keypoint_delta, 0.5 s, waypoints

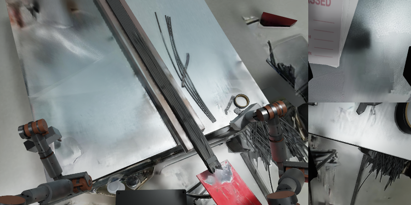R 423 1192 393, 1 96 28, 77 -19 61, 72. L -535 1248 276, 1 100 6, 84 -4 54, 72. Camera 1315, -1 93 37, 100 1 0

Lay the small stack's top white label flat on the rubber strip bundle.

L479522465502503477496496487
